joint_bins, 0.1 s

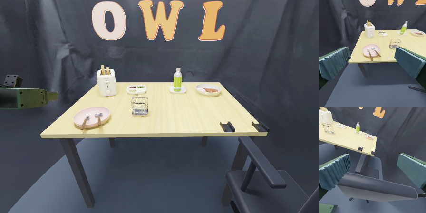R joints 148 19 -66 -139 111 83 33, 341 -468 303, 94 1 -34, 13 -94 32, 86. L joints -2 53 -44 -138 -49 120 -69, 540 381 297, 93 4 -38, 3 -100 -3, 86. Torso joints 466. Base. Camera 130 1 486, 88 3 -48, 3 -100 0

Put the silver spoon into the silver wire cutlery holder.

128 128 128 128 128 128 128 255 128 128 128 128 128 128 128 255 128 132 127 126
